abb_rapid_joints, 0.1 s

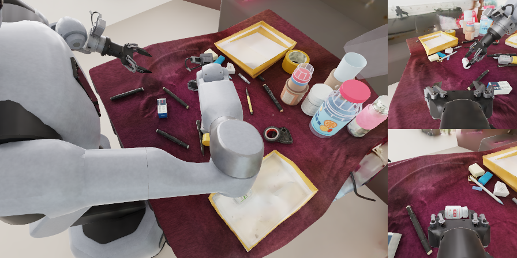R joints 18 79 -78 80 76 -31 -10, 477 214 24, 13 61 -78, 98 -21 0, 63. L joints 120 -70 -70 -136 -26 28 28, 306 324 108, 79 -23 -57, -28 -96 -2, 90. Camera 204 -408 801, 19 47 -86, 93 -37 0
T_ROB_R: MoveAbsJ [18.4,79.0,-77.7,80.1,76.3,-30.6,-10.3], vmax, fine, tool0;
T_ROB_R: g_MoveTo 62.6;
T_ROB_L: MoveAbsJ [120.2,-69.8,-70.0,-136.3,-25.9,28.5,27.7], vmax, fine, tool0;
T_ROB_L: g_MoveTo 89.8;

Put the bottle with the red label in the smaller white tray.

T_ROB_R: MoveAbsJ [19.3,78.2,-77.6,81.4,76.9,-31.0,-10.2], vmax, fine, tool0;
T_ROB_R: g_MoveTo 54.6;
